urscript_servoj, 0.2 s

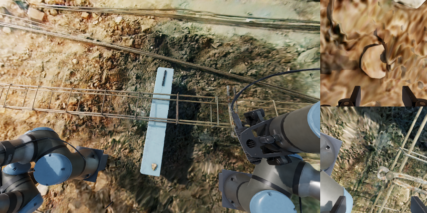R joints -23 -48 -120 -109 84 -46, 215 -308 234, 5 -13 -99, 92 39 -1, 87. L joints 56 -109 -158 -10 85 -18, -93 658 -152, 14 3 -99, 27 96 6, 61. Camera 142 -47 689, 30 11 -95, 14 -99 -7
servoj([-0.4096, -0.8412, -2.0970, -1.9007, 1.4656, -0.8088]) # right
rq_move(1) # right
servoj([0.9726, -1.9033, -2.7632, -0.1743, 1.4760, -0.3216]) # left
rq_move(79) # left

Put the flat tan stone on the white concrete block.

rq_move(0) # right
servoj([1.0179, -2.0945, -2.7895, 0.0805, 1.4603, -0.2739]) # left
